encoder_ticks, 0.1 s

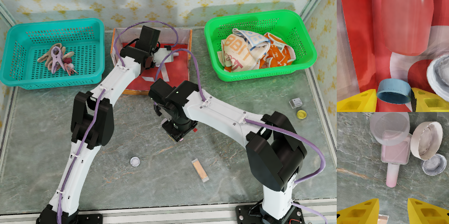R joints 43 114 87 -64 1 5, 268 -51 68, -1 -2 -100, 63 -78 1, 29. L joints -23 157 139 -34 -15 69, 611 51 29, 66 -4 -75, -76 -1 -66, 33. Camera 1 -2 858, 39 -1 -92, -6 -100 -1
2538,3345,3041,1318,2055,2100,29,1791,3830,3633,1663,1881,2836,33

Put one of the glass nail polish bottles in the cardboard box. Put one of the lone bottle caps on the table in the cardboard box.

2537,3344,3044,1318,2053,2096,29,1789,3830,3629,1667,1880,2834,43
